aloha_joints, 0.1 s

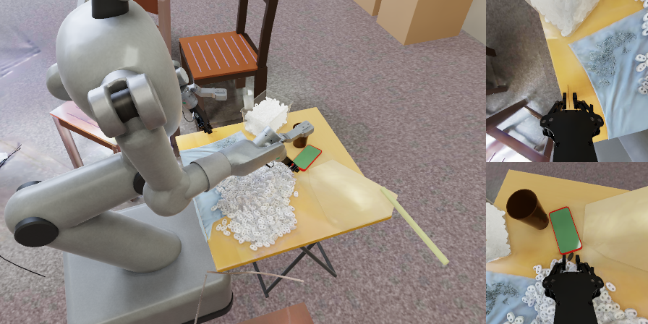R joints 11 -2 -23 -73 14 48 -9, 491 -26 31, 54 23 -81, 27 -96 -9, 23. L joints 32 16 -4 -112 8 52 -26, 272 269 18, 41 -11 -91, -28 -96 0, 15. Camera 1 -889 1052, 23 66 -72, 94 -33 0
[0.560, 0.274, -0.072, -1.951, 0.137, 0.916, -0.446, 0.21, 0.190, -0.042, -0.395, -1.274, 0.241, 0.832, -0.149, 0.33]

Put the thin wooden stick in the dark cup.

[0.549, 0.271, -0.065, -1.919, 0.139, 0.893, -0.439, 0.19, 0.202, -0.059, -0.404, -1.211, 0.304, 0.764, -0.224, 0.31]
